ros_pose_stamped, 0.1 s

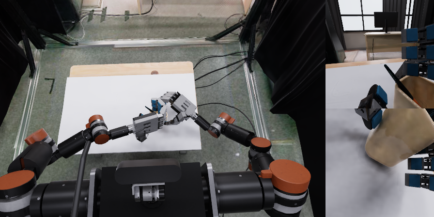R 429 -57 81, -21 56 -80, -96 -29 4, 68, tips -99 -51 144, -125 -148 145, -89 -152 141, -57 -160 136. L 426 31 169, 89 26 -37, 39 -86 34, 45, tips -101 62 138, -104 123 139, -75 135 135, -46 147 130. Camera -31 -31 1306, 38 -2 -92, -5 -100 0
right_pose: {position: {x: 0.4293, y: -0.0566, z: 0.0814}, orientation: {x: -0.759, y: 0.568, z: 0.265, w: 0.174}}
right_gripper: {position: 0.0682}
right_thumb: {thumb_x: -0.0995, thumb_y: -0.0511, thumb_z: 0.1440}
right_index: {index_x: -0.1246, index_y: -0.1479, index_z: 0.1450}
right_middle: {middle_x: -0.0888, middle_y: -0.1520, middle_z: 0.1407}
right_ring: {ring_x: -0.0571, ring_y: -0.1604, ring_z: 0.1356}
left_pose: {position: {x: 0.4256, y: 0.0306, z: 0.1694}, orientation: {x: 0.782, y: 0.267, z: 0.562, w: 0.024}}
left_gripper: {position: 0.0452}
left_thumb: {thumb_x: -0.1005, thumb_y: 0.0620, thumb_z: 0.1379}
left_index: {index_x: -0.1041, index_y: 0.1233, index_z: 0.1386}
left_middle: {middle_x: -0.0749, middle_y: 0.1350, middle_z: 0.1354}
left_ring: {ring_x: -0.0464, ring_y: 0.1470, ring_z: 0.1297}

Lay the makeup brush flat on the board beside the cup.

right_pose: {position: {x: 0.4294, y: -0.0567, z: 0.0812}, orientation: {x: -0.759, y: 0.569, z: 0.265, w: 0.174}}
right_gripper: {position: 0.0665}
right_index: {index_x: -0.1245, index_y: -0.1478, index_z: 0.1450}
right_middle: {middle_x: -0.0887, middle_y: -0.1519, middle_z: 0.1407}
left_pose: {position: {x: 0.4416, y: 0.0183, z: 0.1604}, orientation: {x: 0.783, y: 0.265, z: 0.563, w: 0.020}}
left_gripper: {position: 0.0329}
left_thumb: {thumb_x: -0.1002, thumb_y: 0.0645, thumb_z: 0.1364}
left_index: {index_x: -0.0992, index_y: 0.1154, index_z: 0.1352}
left_middle: {middle_x: -0.0704, middle_y: 0.1271, middle_z: 0.1315}
left_ring: {ring_x: -0.0423, ring_y: 0.1391, ring_z: 0.1251}
